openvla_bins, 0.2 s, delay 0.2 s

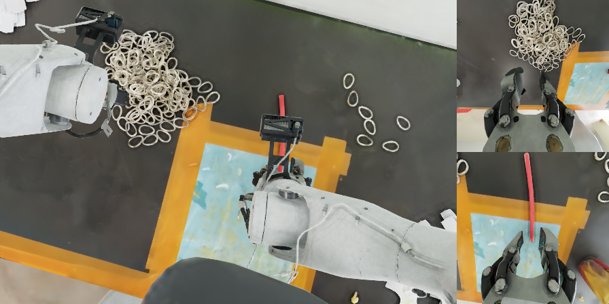R 95 33 1263, 5 -29 96, 99 10 -2, 32. L -203 -101 1177, 6 -7 100, 97 25 -4, 30. Camera 1282, 0 -18 -98

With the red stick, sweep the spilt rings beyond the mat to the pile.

127 128 128 128 128 128 64 113 125 125 131 130 130 64
